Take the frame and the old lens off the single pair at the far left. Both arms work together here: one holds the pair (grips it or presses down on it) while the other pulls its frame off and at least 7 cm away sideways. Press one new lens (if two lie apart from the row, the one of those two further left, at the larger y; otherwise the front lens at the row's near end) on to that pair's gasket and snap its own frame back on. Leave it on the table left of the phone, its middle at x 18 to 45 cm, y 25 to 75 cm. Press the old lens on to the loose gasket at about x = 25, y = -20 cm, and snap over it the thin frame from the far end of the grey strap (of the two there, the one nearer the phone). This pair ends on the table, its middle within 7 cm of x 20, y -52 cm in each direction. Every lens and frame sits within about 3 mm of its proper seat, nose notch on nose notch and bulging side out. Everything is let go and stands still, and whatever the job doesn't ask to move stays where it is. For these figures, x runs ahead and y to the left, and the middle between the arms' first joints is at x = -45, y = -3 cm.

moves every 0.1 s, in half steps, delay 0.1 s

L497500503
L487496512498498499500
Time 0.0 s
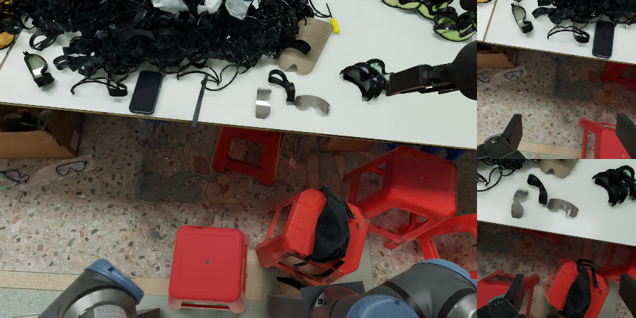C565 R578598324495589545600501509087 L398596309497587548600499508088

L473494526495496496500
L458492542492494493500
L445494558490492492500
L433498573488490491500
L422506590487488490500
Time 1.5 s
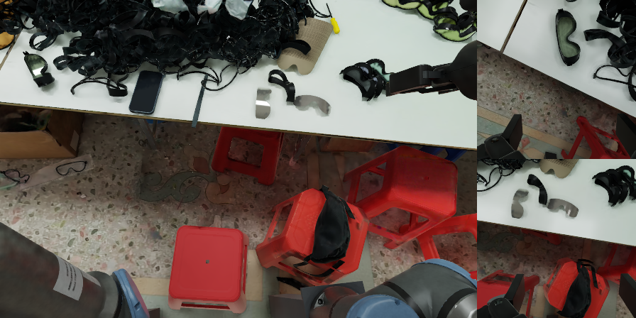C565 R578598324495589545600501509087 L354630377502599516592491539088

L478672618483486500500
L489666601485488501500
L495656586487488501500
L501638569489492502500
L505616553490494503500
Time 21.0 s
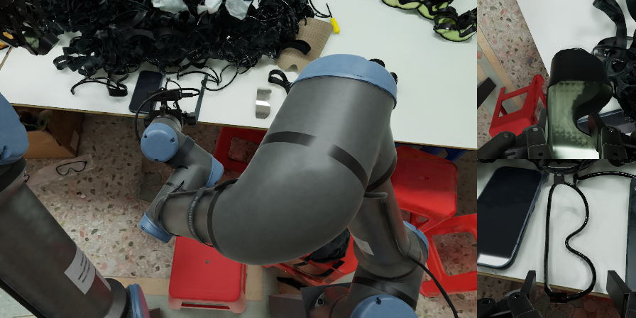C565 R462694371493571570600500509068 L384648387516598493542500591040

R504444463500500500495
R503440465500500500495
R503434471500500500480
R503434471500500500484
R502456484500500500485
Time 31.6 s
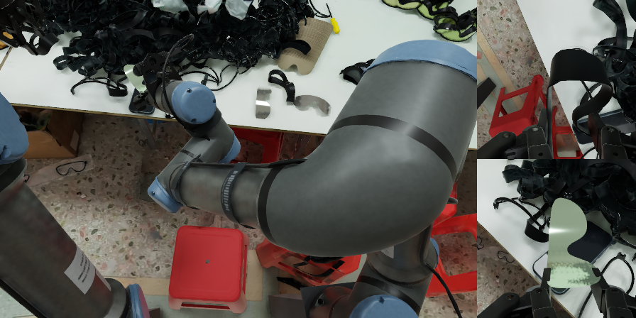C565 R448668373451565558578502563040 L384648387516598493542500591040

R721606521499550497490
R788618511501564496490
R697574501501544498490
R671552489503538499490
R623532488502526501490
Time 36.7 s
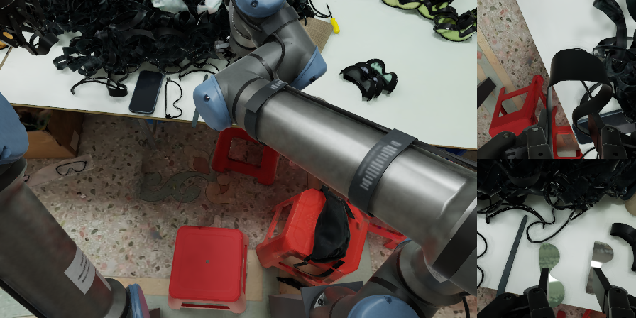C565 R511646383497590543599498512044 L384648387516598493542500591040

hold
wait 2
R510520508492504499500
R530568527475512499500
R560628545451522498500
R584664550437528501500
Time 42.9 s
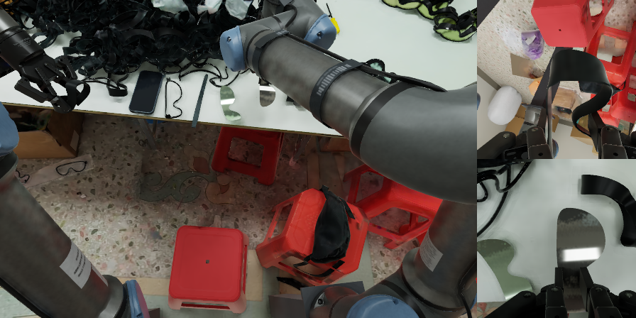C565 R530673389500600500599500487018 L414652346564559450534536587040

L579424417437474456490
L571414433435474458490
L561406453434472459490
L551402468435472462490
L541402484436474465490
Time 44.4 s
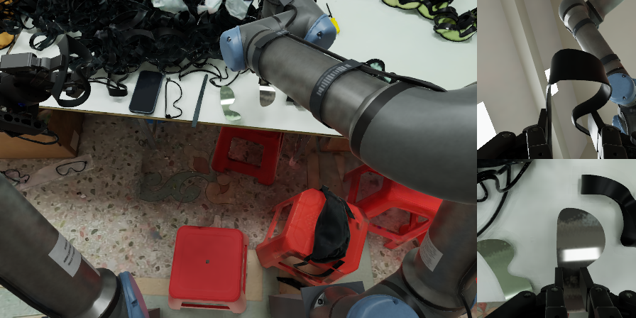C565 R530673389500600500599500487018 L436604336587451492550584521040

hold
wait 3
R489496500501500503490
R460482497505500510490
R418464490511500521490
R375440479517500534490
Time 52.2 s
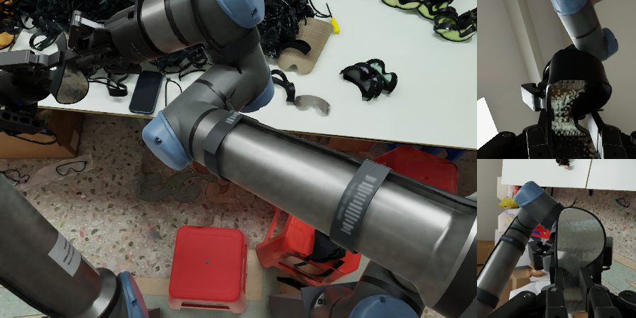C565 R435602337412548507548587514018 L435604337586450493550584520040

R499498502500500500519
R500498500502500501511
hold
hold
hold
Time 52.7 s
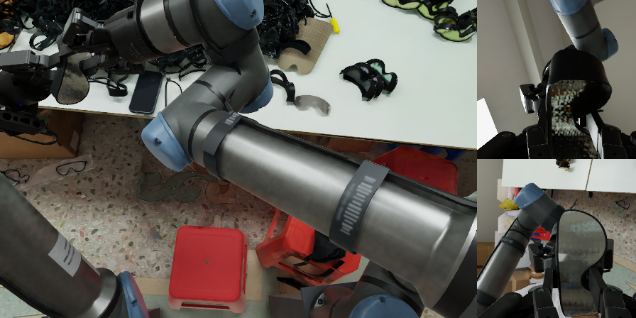C565 R435602337412547509548587514037 L436604336586450493550584520040

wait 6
R511496500
R520490499
R535476499
R544464498
R558438499500498500494
R566418500498498499494
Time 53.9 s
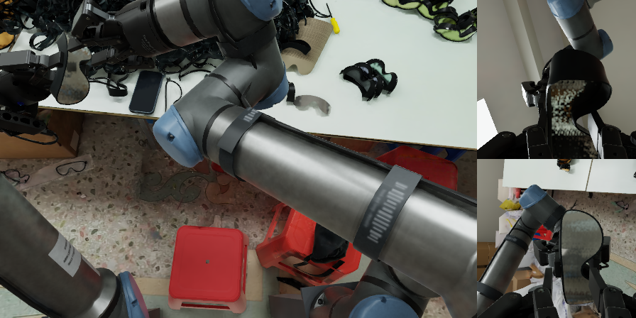C565 R442597337412547508548587514037 L436604336586450493550584520040

R573402500500500500489
R573404500500500500495
R573404500500500500490
R572404502500500500495
R545438500500500500495
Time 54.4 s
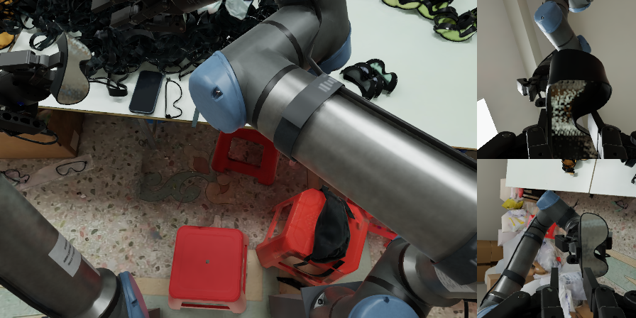C565 R458576337412548508548586514023 L436604336586450493550584520040

R519474501
hold
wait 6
L503502499
L507508492506502502490
L517516485516506504490
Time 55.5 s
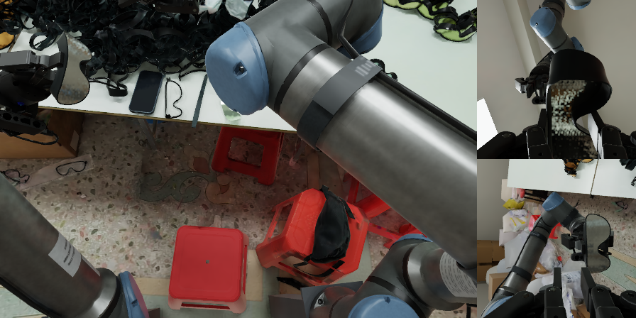C565 R462570337412548508548587514021 L436604336586450492550584520040

L525526475525508508490
L533538470533512509490
L536550462539514511490
L540558458547520512490
L538570457551522513490
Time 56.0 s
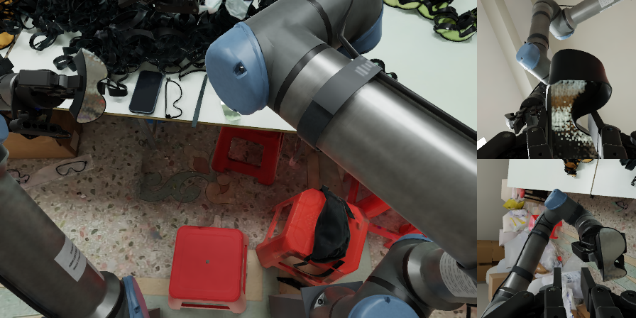C565 R462570337412548508548586514021 L443612329588460474547581536040

L538580457557526513490
L534590462561528513490
L531598469568532513490
L526606478570536514490
L521612491571538515490
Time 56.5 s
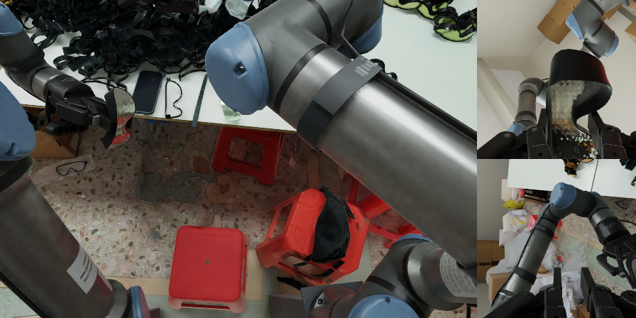C565 R462570337412548508548586514021 L451632321581489443550562560040

L516614504572542513490
L511612521572544513490
L506608539572546513490
L506600556572544513490
L507590571573546511490
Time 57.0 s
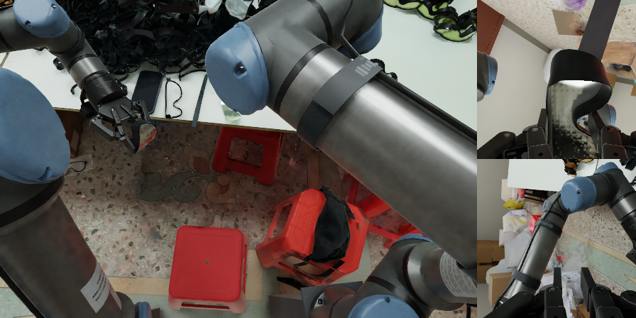C565 R462570337412548508548586514021 L453655323559532426566534567040

L510578585570546512490
L514564598568546513490
L517548605564542512490
L522532609562542511490
L526518611560538512490
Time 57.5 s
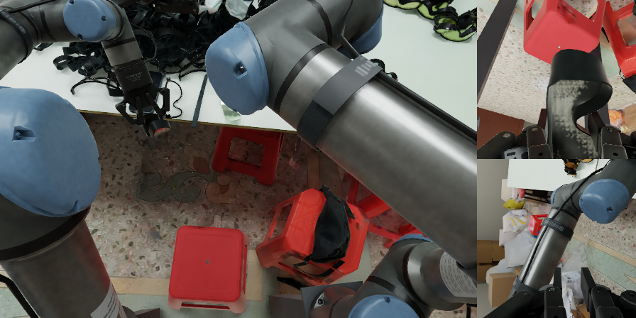C565 R462570337412548508548587514021 L456673345526578443587506548040

L531504608555536513490
L534494601550532511490
L535486593546528509490
L535482582540524507490
L531478570534520507490
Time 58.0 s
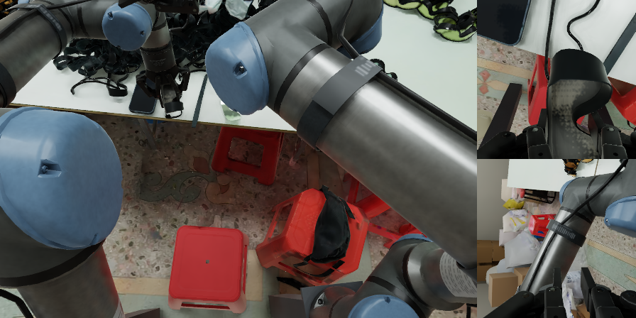C565 R462570337412548508548587514021 L464674368508597475597499524040

L527480553526516506490
L521484540519510505490
L512488524512506502490
L506492511506502502490
L501498503
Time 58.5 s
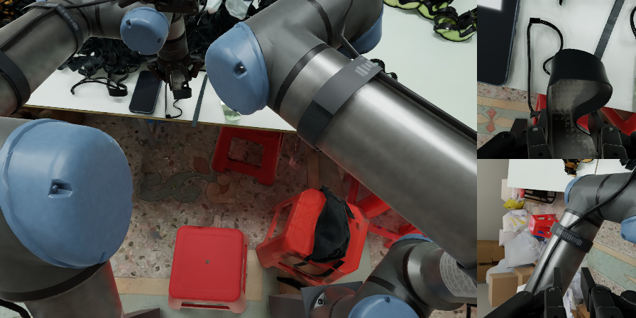C565 R462570337412548508548586514021 L468670378502600491599499514040

hold
hold
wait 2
L505512510504502500490
L516538530514508501490
L526562542522512504490
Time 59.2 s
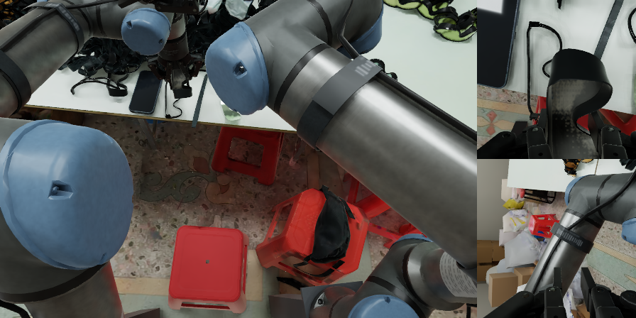C565 R462570337412548508548586514021 L469670378502600493599499514040

L527562536519512505490
L514534518509506504490
L505514504
L499504497
L500504500
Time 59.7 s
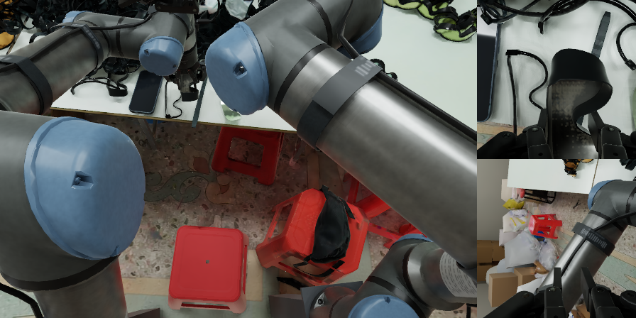C565 R462570337412548508548586514021 L473679385499600504600500508040

L500504500
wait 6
L470532499
L414586490501500503490
L390610485500500504490
L426572486
L478522496
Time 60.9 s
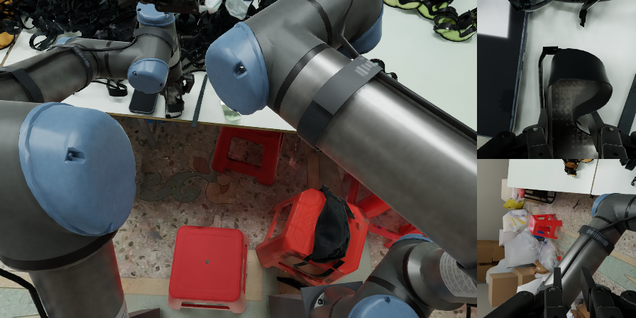C565 R462570337412548508548587514021 L460692383498600504600502508040

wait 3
L498506499
L500510500
L499514502
L500514500
L500514500
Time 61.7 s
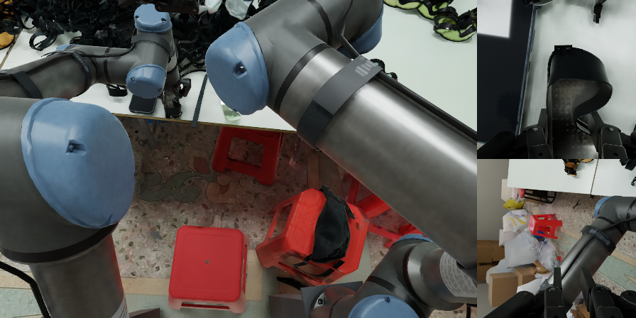C565 R462570337412548508548587514021 L458695383497600504600502508040

L498510499
L500508500
L498504499
hold
hold
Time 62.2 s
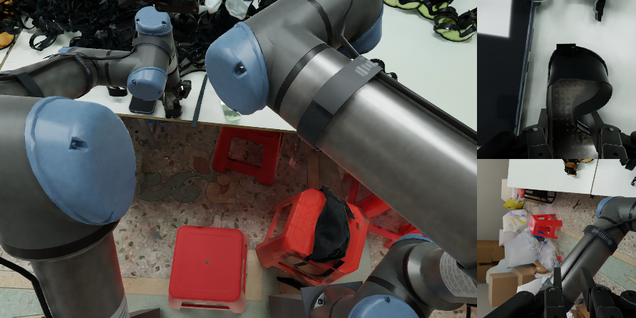C565 R462570337412548508548587514021 L458697383497600504600502508040

L500468500
L500436500
L497408501
L495404502
L472410495502494501490
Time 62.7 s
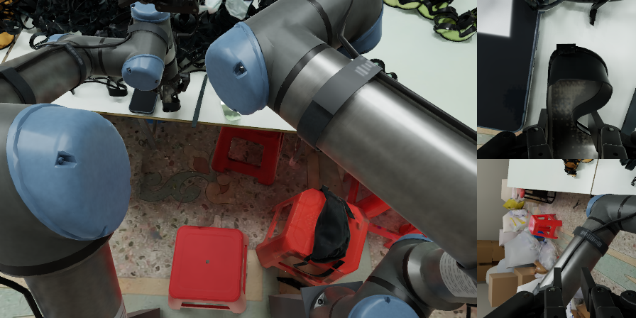C565 R462570337412548508548587514021 L458686383497600504600502508040

L452416492502490501490
L427426484500486500490
L418434483500486500490
L444458489500490500490
L476482495
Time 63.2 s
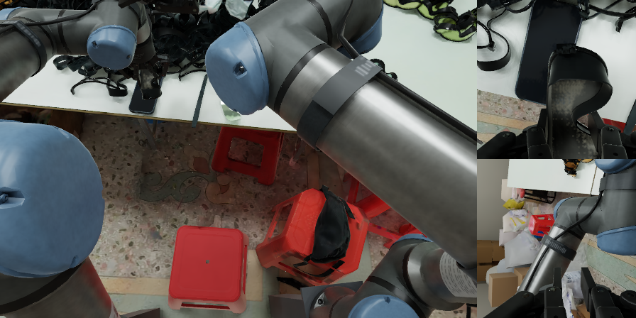C565 R462570337412548508548587514021 L445670380497600504599502516040

hold
hold
hold
L465504519500494500490
L370526563500480500490
L240556605498460499490
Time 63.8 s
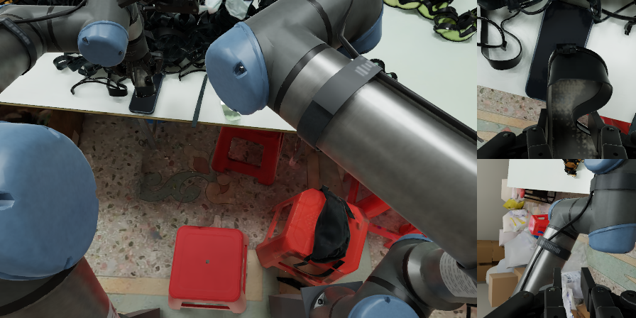C565 R462570337412548508548587514021 L443669380497600504598503517040

L290550577498470499490
L239562564496464499490
L195578540496458499490
L227566534498462499490
L278560502498470499490
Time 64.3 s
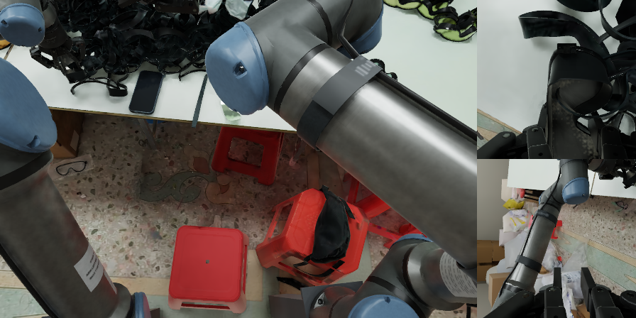C565 R462570337412548508548587514021 L378683398497600501588503548040

L348542493499480497490
L370536493499482497490
L470514495
hold
hold
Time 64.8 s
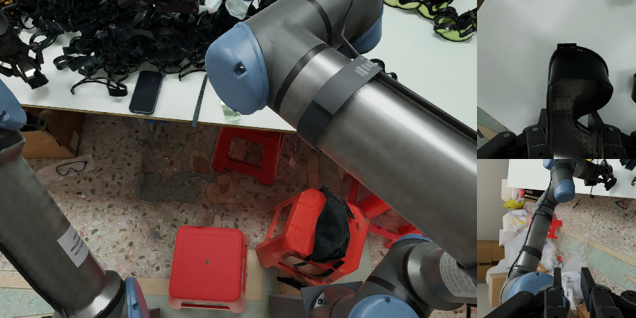C565 R462570337412548508548587514021 L352690398498600500581502558040

hold
L500514500
L500524500
L500530500
L501530498
L501526498
L501522498
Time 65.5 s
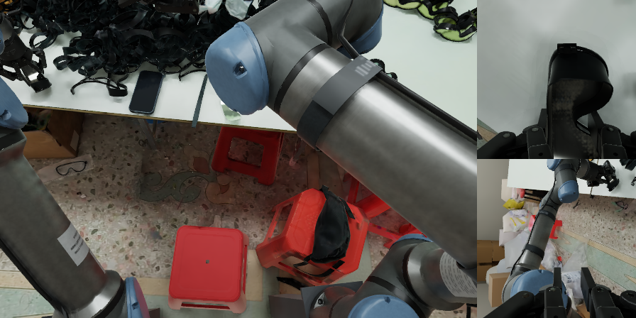C565 R462570337412548508548587514021 L352695398498600500581502558040

L501514498
L500508500
L500504500
L500504500
L500502500500500500514
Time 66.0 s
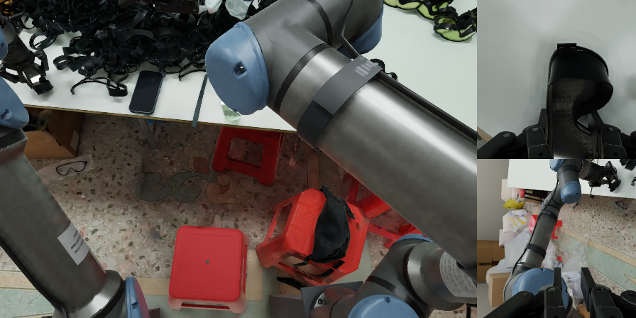C565 R462570337412548508548587514021 L352697398498600500581502558040

L500502500500500500507
L500508500500500500507
L501512498
L501510498
L501508498
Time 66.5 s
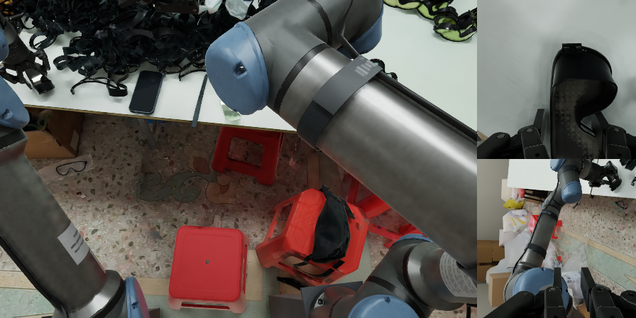C565 R462570337412548508548587514021 L352698398498600500581502558047

L501508496499500502507
L501508496499500502507
L500508496500500500513
L502504501500502500507
L502466501500502500507
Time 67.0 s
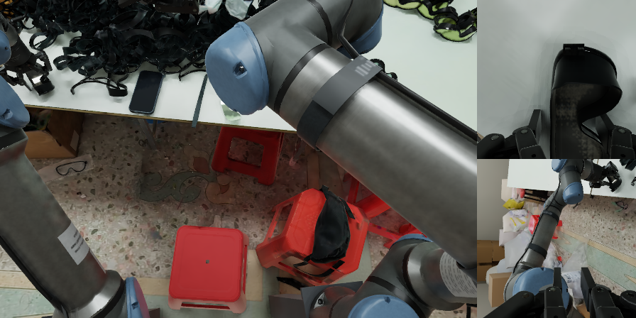C565 R462570337412548508548587514021 L352699398497600500581502558058

L500428500
L500396500
L499392502
L499400502500500500481
L499404502500500500481
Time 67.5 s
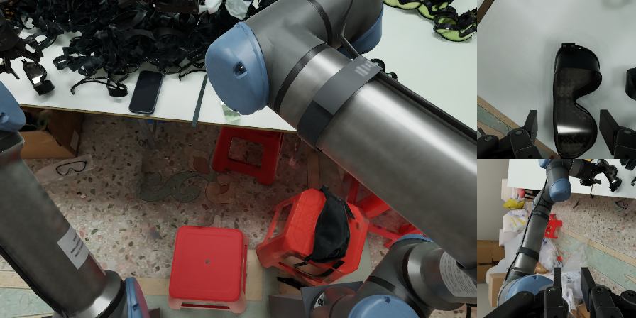C565 R462570337412548508548587514021 L352683398497600500581502558061

L499440502500500500481
L500470500
L500496500
hold
L500496500
L500496500
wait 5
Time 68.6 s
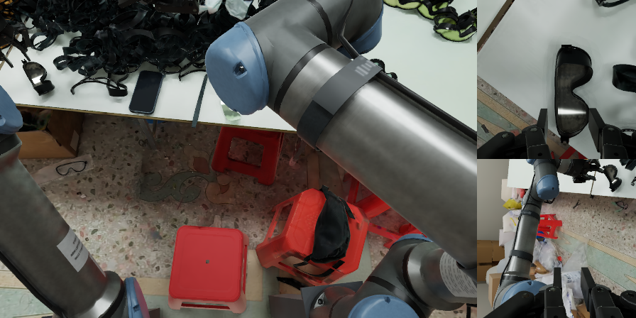C565 R462570337412548508548587514021 L352673398497600500581502558042

R498506506501502498500
R489524522502506494500
R477552547502510490500
R468580571502516484500
R462604593502520477500
R459626606505526472500
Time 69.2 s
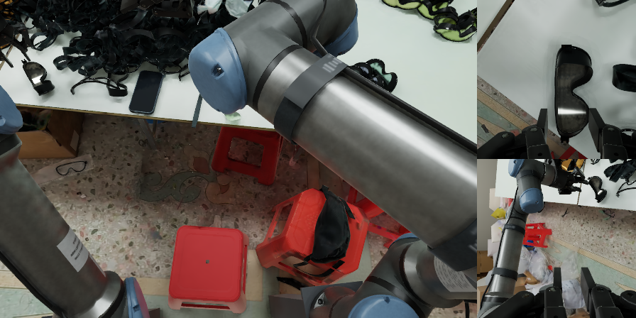C565 R459578344416552513554583512021 L352673398497600500581502558042

R457648616508528469500
R462664620509530465500
R468678623511532461500
R475684619513534460500
R484688614517532457500
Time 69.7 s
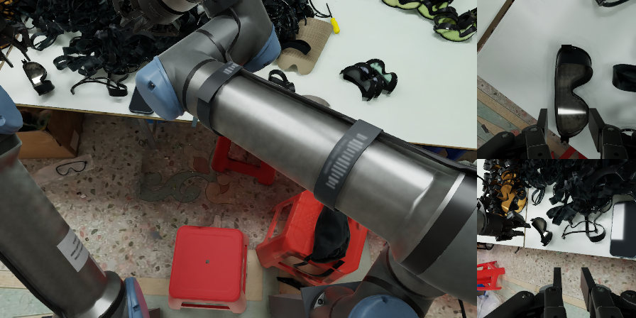C565 R450616373441572536577564500021 L352673398497600500581502558042

R492684604519530456500
R500678594519530456500
R508668580521528457500
R514656568523526457500
R517640556524522460500
